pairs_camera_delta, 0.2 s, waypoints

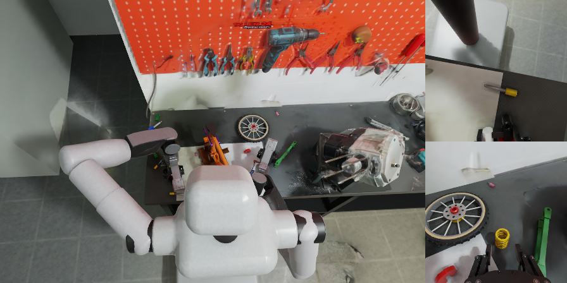R 266 44 1223, 36 -46 81, 91 37 -19, 39. L -174 163 1191, -5 61 79, -96 20 -21, 50. Camera 1152, 1 -47 -88

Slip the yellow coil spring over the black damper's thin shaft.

R: position x=+6 y=-7 z=+12 rotation rx=+0.0 ry=+0.0 rz=+0.1 grip=+1 | L: position x=+0 y=+0 z=+0 rotation rx=+0.0 ry=+0.0 rz=+0.1 grip=-13
